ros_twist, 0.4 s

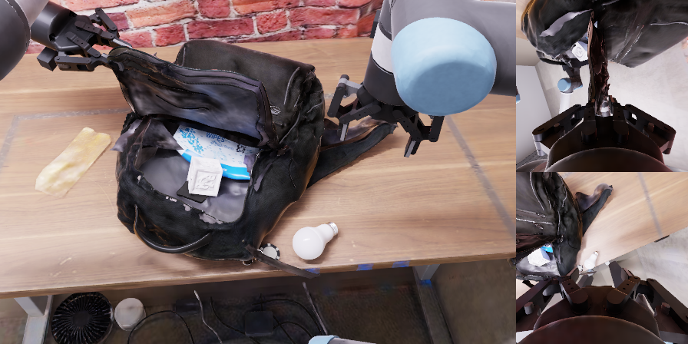R 334 -199 274, 9 -2 -100, -43 -90 -2, 85. L 579 184 280, -48 -86 -19, 82 -51 26, 25. Camera -103 24 727, 66 -8 -75, -11 -99 1

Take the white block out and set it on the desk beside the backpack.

right_twist: {linear: {x: 0.023, y: 0.119, z: -0.037}, angular: {x: -0.08, y: -0.30, z: 0.61}}
right_gripper: {position: 0.078}
left_twist: {linear: {x: 0.075, y: -0.040, z: 0.010}, angular: {x: 0.24, y: 0.49, z: 0.01}}
left_gripper: {position: 0.017}
